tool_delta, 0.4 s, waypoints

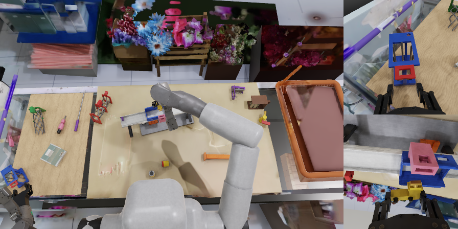R -54 975 487, -10 94 33, -92 4 -39, 51. L -688 1077 109, -55 50 67, 78 1 62, 44. Camera 1125, -1 92 40, 100 1 0

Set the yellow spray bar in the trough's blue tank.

R504540503499510516459 L500500500500500500501
